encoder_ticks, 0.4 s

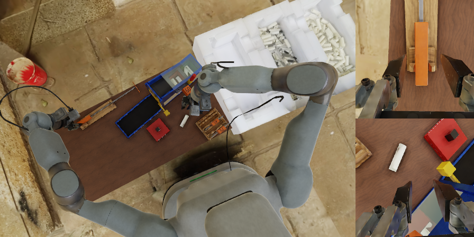R joints 54 63 -114 101 21 21 -31, 401 -40 349, -10 37 -92, 38 87 31, 28. L joints -21 -44 93 -33 -39 -10 67, 568 497 254, 4 -20 -98, -98 -20 0, 43. Camera 275 58 1493, 8 -4 -100, -38 -92 0
2666,2770,752,3201,2285,2288,1697,28,1809,1544,3107,1672,1607,1932,2815,43

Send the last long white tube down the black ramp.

2587,2778,745,3159,2387,2241,1659,44,1809,1544,3107,1672,1607,1932,2815,44
